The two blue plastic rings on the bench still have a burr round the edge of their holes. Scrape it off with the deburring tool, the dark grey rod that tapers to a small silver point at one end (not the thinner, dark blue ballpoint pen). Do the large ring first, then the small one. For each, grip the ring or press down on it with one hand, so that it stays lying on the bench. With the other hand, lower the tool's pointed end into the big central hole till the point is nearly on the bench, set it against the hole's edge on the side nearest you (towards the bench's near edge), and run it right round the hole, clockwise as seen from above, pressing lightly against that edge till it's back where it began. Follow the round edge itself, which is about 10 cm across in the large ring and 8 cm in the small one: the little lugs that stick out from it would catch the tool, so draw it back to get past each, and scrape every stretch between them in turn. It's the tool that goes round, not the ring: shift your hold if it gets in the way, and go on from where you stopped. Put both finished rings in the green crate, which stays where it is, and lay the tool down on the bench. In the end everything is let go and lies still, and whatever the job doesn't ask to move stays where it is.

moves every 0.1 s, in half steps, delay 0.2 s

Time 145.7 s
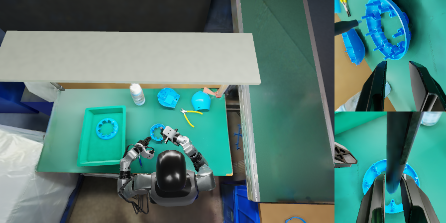C570 R489758314426551545552501585014e547753267 L472770305540567563445572459025e444751234

hold
hold
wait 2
L500508504
L501516506
L503534512
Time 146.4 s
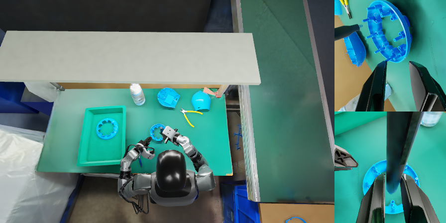C570 R489758314426550545552501585014e546753267 L473770305541566562445573459025e444751234

L504548517
L508550521
L512546523
R496502502 L512536519
R491504505 L509526515
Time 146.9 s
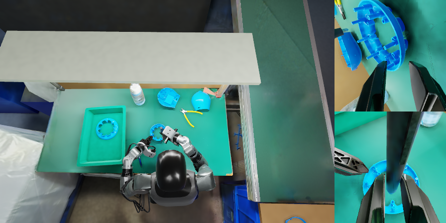C570 R489758314426550545552501585014e546753267 L474777309542566563445573459025e446753236

R485510511 L505516507498498502475
R478512516 L502508502498498500475
R476520516 L500502500500498500489
R477528514 L500502500500500500489
R483536508 L500502500498500502489
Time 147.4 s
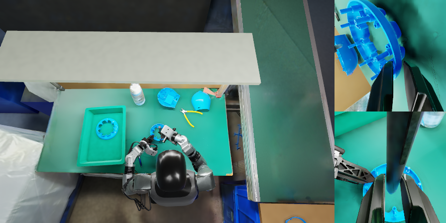C570 R486759316426550545552501585014e545753267 L476781311541566563445573459012e448755239

R488542503 L498502500
R494540497 L498506498493500505490
R496534496 L496508496491500509490
R498524496 L496510496491500511490
R500518496 L497510494491500511490
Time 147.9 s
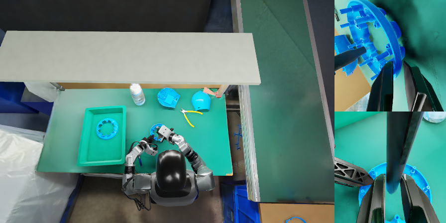C570 R483766317426551545552501585014e543754265 L476781311540567562444572458012e448755239

R500510498 L496510496491500507490
R502506498 L496510496493500505490
R502506498 L496510496494500503490
R502506498 L497510494
R502504498 L497510494
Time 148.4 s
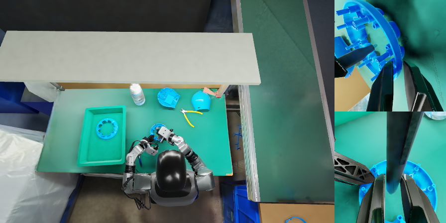C570 R482769317426550545552501585014e544754264 L476781312537571560441568456012e448755241

R502504500 L497510494
L497510494
L497510494
L497510494
L497510494
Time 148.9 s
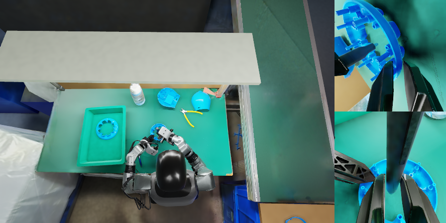C570 R482769317426550545552500585014e544754264 L476781312537571560441568456012e448755241

L497510494
R500506496494500499490 L497510494
R503510494488500499490 L497510494
R503516492484500496490 L497510494
R501514492484498498490 L497510494
R496506483488498501490 L497510494
R496502476494498501490 L497510494
R495496471 L497510494
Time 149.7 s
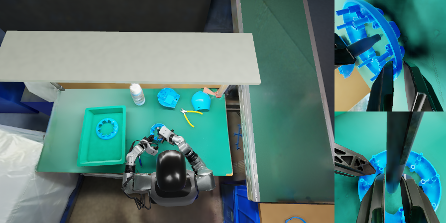C570 R484772316428555542553504585014e544754264 L476781312537571560441568456012e448755241

R493496469 L497510494
R496496482 L497510494
R493498489 L497510494
R491498493 L494510495
R488498495498498504490 L494510495
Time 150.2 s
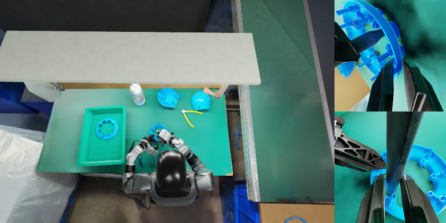C570 R483772311427555541553506585014e544755261 L476781312537571560441568456012e448755241

R486498497 L494510495
R482498496 L496510496
R491498511 L496508496
R499496526 L496510496
R503494534493500507490 L494510495
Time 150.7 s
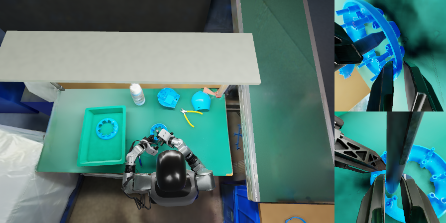C570 R483773312428555541553507584014e543755262 L476781311538571560441568456012e448755241

R501496532487500513490 L494510495
R494496520481502528490 L494510495
R491494511480504540490 L496508496
R484490500487504533490 L496508496
R479490490494502518490 L496508496
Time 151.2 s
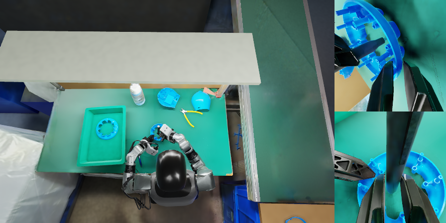C570 R483773317423552537552518583014e543754265 L476781311538571560441568456012e448755241

R474490481499498508490 L494510495
R474494479 L494510495
R479494486 L494510495
R487494493502498504490 L496510496
R490492499503500506490 L496508496
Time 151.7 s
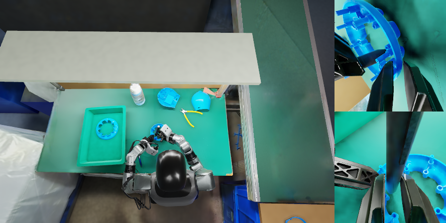C570 R480773316419545537552527581014e541755262 L476781312537571560441568456012e448755241

R490492503507500509490 L496508496
R490494503507500507490 L496510496
R488494503507500507490 L494510495
R503494506504498502490 L494510495
R521496514498498500490 L496508496
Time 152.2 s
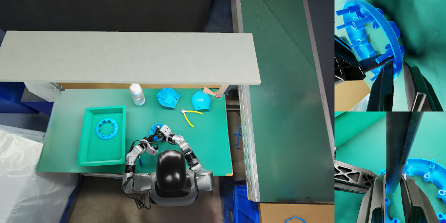C570 R479772316418541539552526581014e541755261 L476781312537571560441568456012e448755241

R519496514509498495490 L496508496
R511494511519500492490 L496510496
R489492507528498483490 L496510496
R479492506529496473490 L497510494
R482494504518496480490 L494510495
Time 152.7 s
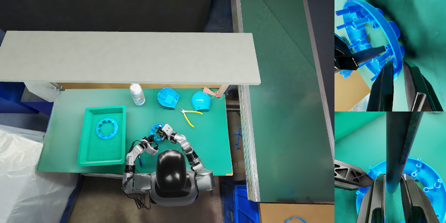C570 R482772319419541541552521582014e543755261 L476781312537571560441568456012e448755241

R488494501509498489490 L496510496
R492496499 L497510494
R494492499 L496508496
R494492501 L496508496
R494492501 L497510494
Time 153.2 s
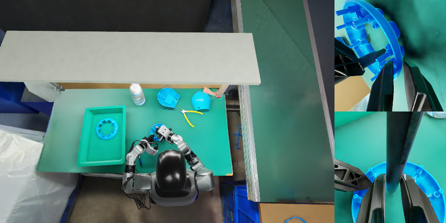C570 R480773319423546545552505585014e542755263 L476781312537571560441568456012e448755241

R496494500 L497510494
L496510496
L496510496
L497510494
L496508496
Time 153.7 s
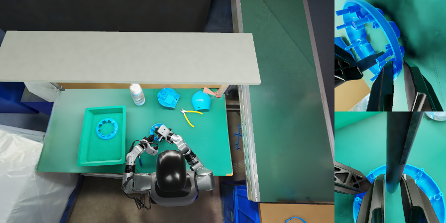C570 R479772319423546545552504585014e542754263 L476781312537571560441568456012e448755241

R488498501 L496508496
R478498502 L497510494
R478502502 L496510496
R482506500 L496510496
R492506501 L497510494
R496504504 L497508494
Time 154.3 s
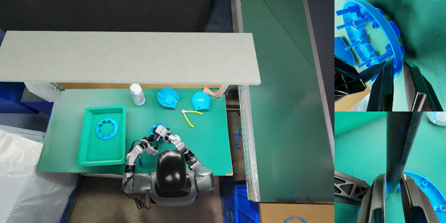C570 R476771319423545545552504585014e539754264 L476781312537571560441568456012e448755241

R500506504 L497508494
R501506506500500500490 L497510494
R501506506502500500490 L497510494
R503506508 L497508494
R518506502 L497508494
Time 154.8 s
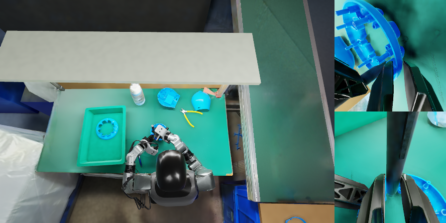C570 R475771320422545545551504586014e539754264 L476781312537571560441568456012e448755241

R532506497 L497508494
R534504497 L497510494
R526500501502502498490 L496508496
R517502510504502496490 L496508496
R511504513507502495490 L497508494
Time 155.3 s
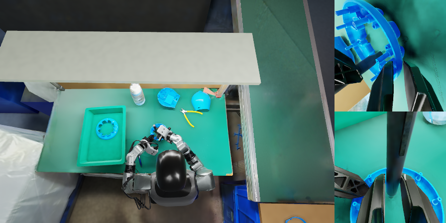C570 R479771320423545546552501585014e541754264 L476781312537571560441568456012e448755241

R507504511504500496490 L497508494
R505504509 L497510494
R504504504 L497508494
R504502502 L497508494
L496508496
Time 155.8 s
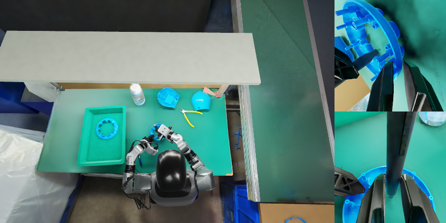C570 R480771322424545547552499585014e542754264 L476781312537571560441568456012e448755241

L497508494
L497510494
L497510494
L496508496
R495500491501502514490 L497508494
R490502483503502530490 L497508494
R481502484501502526490 L497508494
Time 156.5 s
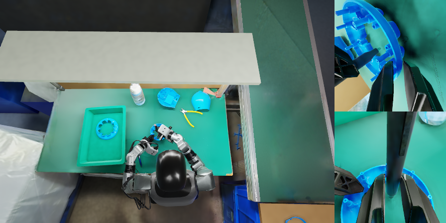C570 R480771322424544547552498585014e542754264 L476781312537571560441568456012e448755241

R471494493500500516490 L496508496
R470494497499498506490 L496508496
R476500496 L497510494
R484502496 L497510494
R490500497 L497508494
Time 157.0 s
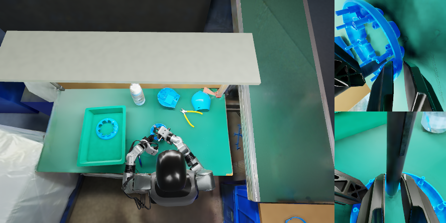C570 R477771320420534549553503585014e541755260 L476781312537571560441568456012e448755241

R494500499 L497508494
R496500502502500502490 L497508494
R498500504 L497508494
R497500506 L496508496
R510500501 L497508494
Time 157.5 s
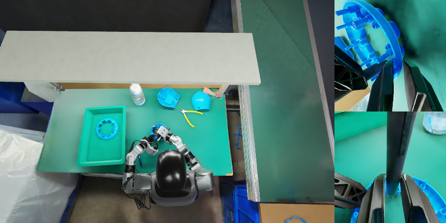C570 R476771320419534548552503585014e541755261 L476781312537571560441568456012e448755241

R523500494 L497510494
R525498494502500500490 L496508496
R520500496 L496506496
R510500505504500498490 L498506496
R503502510506500497490 L496508496
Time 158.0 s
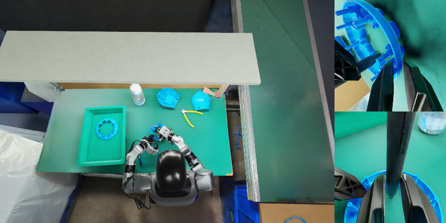C570 R480771321420533549553500585014e543755260 L476781312537571560441568456012e448755241

R499502506 L496508496
R500504502 L496508496
R498504500 L498506496
L496506496
R498504498 L496508496
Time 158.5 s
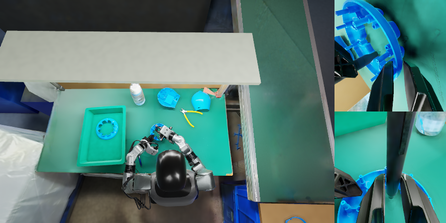C570 R480771322420533550552497585014e544755261 L476781312537571560441568456012e448755241

L496508496
L496508496
L496506496
L498506496
R493502507 L496508496
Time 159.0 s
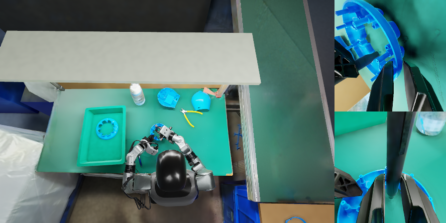C570 R480771322420533550552497585014e543755261 L476781312537571560441568456012e448755241

R484500517498500498490 L496508496
R482500520 L496506496
R486500519 L496506496
R499506512 L496508496
R501506508 L499508494
R507506509 L499508494
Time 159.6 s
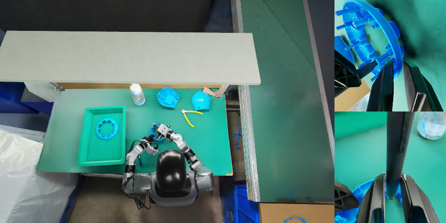C570 R477770324419533549551497586014e541754264 L476781312537571560441568456012e448755241

R509506509 L498506496
R513506511500504496490 L498506496
R515506512500504496490 L498506496
R520506498500504500490 L496508496
R526504484502504504490 L496508496
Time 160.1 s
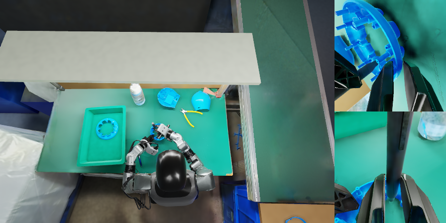C570 R477770325419533548550497586014e541754264 L476781312537571560442568456012e448755241

R518496478504500502490 L497508494
R514490483506498499490 L499508494
R512494497505500494490 L498506496
R514502505501500490490 L498506496
R509504507501500492490 L498506496
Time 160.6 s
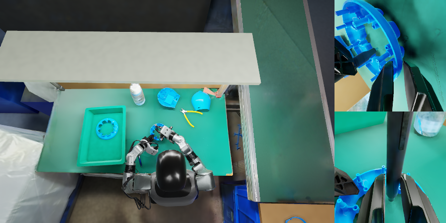C570 R481771323420532551552495585014e544755261 L476781312537571560442568456012e448755241

R506502505 L496508496
L497508494
L497508494
L498506496
L498506496
L498506496
L496508496
R501498510503500508490 L496508496
R502498520509500515490 L497508494
R503498528509500515490 L499506494
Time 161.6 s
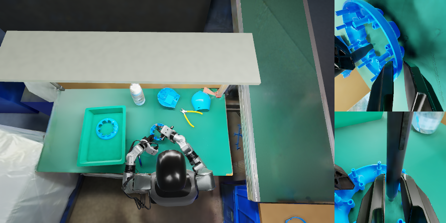C570 R483771323421535551552492585014e545755262 L476781312537571560441568456012e448755241

R501498528503500510490 L498506496
R500498518 L498506496
R505498511 L498508496
R511498509500506500490 L498506496
R513498507 L498506496
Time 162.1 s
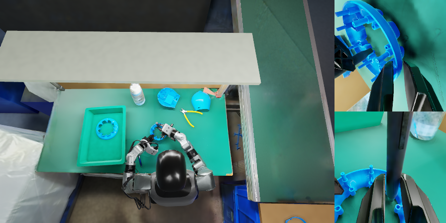C570 R482772327418529550550492586014e545754264 L476781312537571560442568456012e448755241

R515498508 L498506496
R516498506500504498490 L498506496
R509500491 L498504496
R502500476500506500490 L498504496
R501502470 L498504498
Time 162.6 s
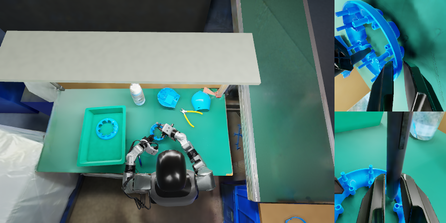C570 R483771327419529550550492586014e545754263 L476781312537571560441568456012e448755241

R499502472498500496490 L498504498
R506500484497500494490 L498506496
R515504495495502491490 L498506496
R520506504495502493490 L498506496
R523506510 L498504498
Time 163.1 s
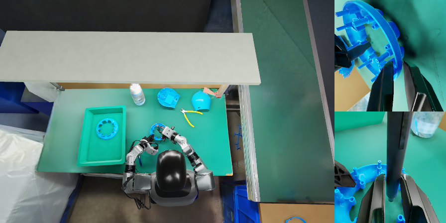C570 R484771323420531552552491585014e547755260 L476781312537571560441568456012e448755241

R524502518 L498504498
R524500522 L498506496
R515500513 L498506496
R511498507 L498504496
R514500505 L498504498
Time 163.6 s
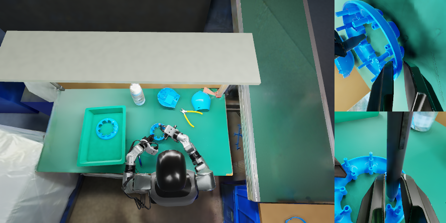C570 R488772324421535550550491586014e548755261 L476781312537571560441568456012e448755241

R514500501498504500490 L498504498
R514500499 L498506498
R514502497496506500490 L498506496
R497504492 L498506496
R479504486498504500490 L498504498
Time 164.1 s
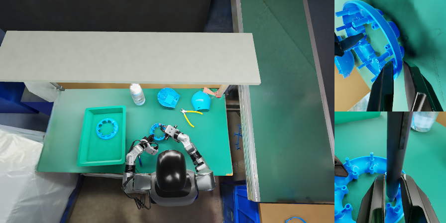C570 R488771324420535550550491586014e549755261 L476781312537571560441568456012e448755241

R478506482 L498504498
R482504478496500498490 L498504498
R498506482492502497490 L498504498
R506504484488502497490 L498504498
R517506490490502499490 L498504498
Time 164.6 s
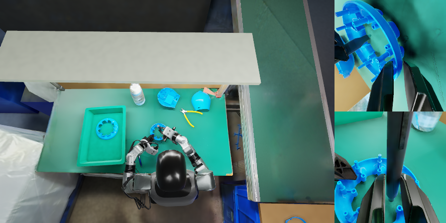C570 R486771321422536551551492585014e548755259 L476781312537571560441568456012e448755241

R525504492494500499490 L498504496
R529504495 L498506496
R526502497 L496504498
R517500496 L498504498
R508502497 L498504498
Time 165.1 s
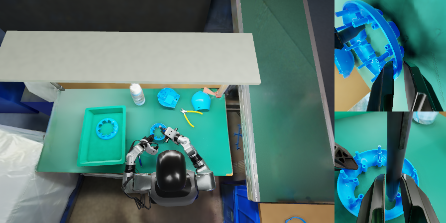C570 R489771320423540550552493585014e550755258 L476781312537571560441568456012e448755241

R506504497496504502490 L498504498
R505504494496504502490 L498504498
R505504492494504501490 L498504498
R505506490494502501490 L498504498
R488506497 L498504498
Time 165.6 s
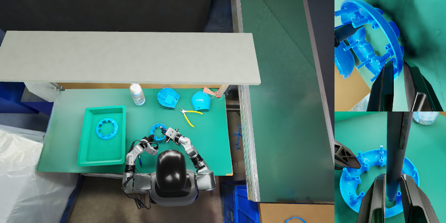C570 R490771319422539549551494586014e550755257 L476781312537571560441568456011e448755241

R474506503498502502490 L498504498
R470508503496502502490 L498504498
R476508498494500501490 L498504498
R487506491492500503490 L498504498
R496506483490500503490 L496504498
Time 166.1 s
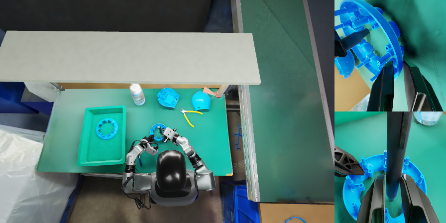C570 R486771319422539549552497585014e548756258 L476781312537571560441568456011e448755241

R497504486492500503490 L498504498
R497502490 L498504498
R497502494 L496504498
R497502494 L498504498
R497502494 L498504498
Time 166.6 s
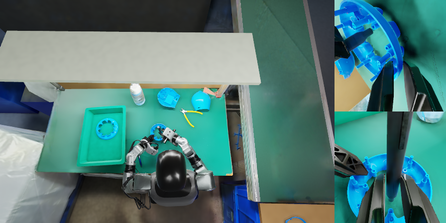C570 R486771318422541548552499585014e547756258 L476781312537571560441568456011e448755241

R498502496 L498504498
L498504498
L498504498
L498504498
L498504498
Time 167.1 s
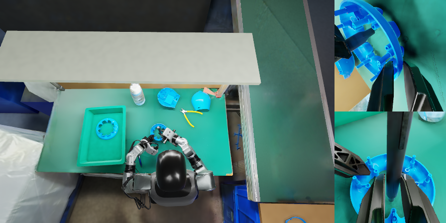C570 R486772317422540547552501585014e547756257 L476781312537571560441568456011e448755241

R507500489 L498504498498500504490
R514498479 L498504498495500506490
R516498475 L498504498493500507490
R514498481 L498504498491498509490
R507498489 L496506498493498505490
R505500494 L496506498494498503490
R500502496 L496506498
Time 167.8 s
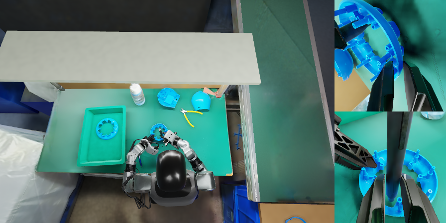C570 R488771313421540547552502585014e549756254 L476781312535574558438564455011e448755242

R499504494498500500490 L496506498
R497504494 L494508497
R495504493 L496508498
R489504507 L496506498
R486504525 L496506498
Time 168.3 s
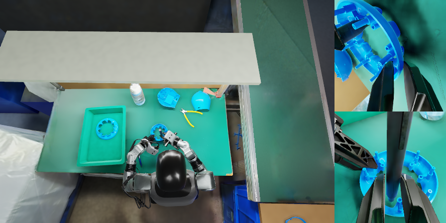C570 R488771313422539548553502585014e549756253 L476781312534575557438564454011e448755243

R485504527500500500490 L496506498
R488504521498500504490 L496506498
R487500507497500508490 L496506498
R488498499499500510490 L494506497
R492496497501502506490 L496506498
